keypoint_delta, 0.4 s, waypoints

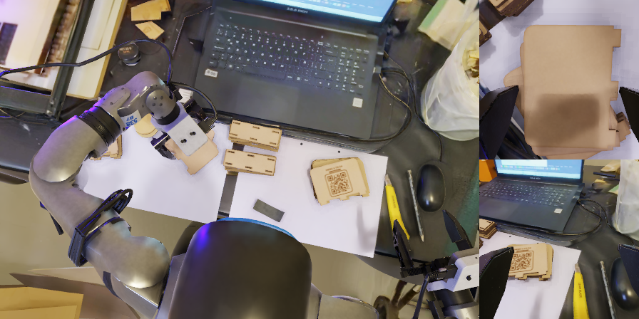R 306 612 -3, -19 26 95, 98 6 18, 82. L -95 735 155, 27 91 -32, -76 0 -65, 81. Camera 761, 1 99 16, 100 -1 0

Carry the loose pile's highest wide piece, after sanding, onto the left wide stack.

R500500500 L501502500494499495502501500
